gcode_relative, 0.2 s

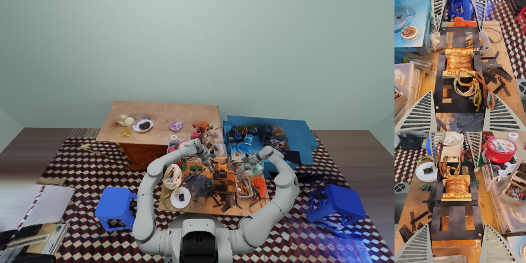R 531 -321 282, 5 57 -82, 99 -10 -1, 99. L 546 -145 286, -6 -48 -88, -99 10 1, 97. Camera -69 18 1460, 65 -2 -76, -1 -100 2

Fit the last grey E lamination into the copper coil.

T1 G91 G1 X0.0 Y0.0 Z0.0 A0.0 B0.0 C0.0 S96.0
T2 G91 G1 X-0.1 Y-2.3 Z-0.5 A0.0 B0.0 C0.0 S95.5
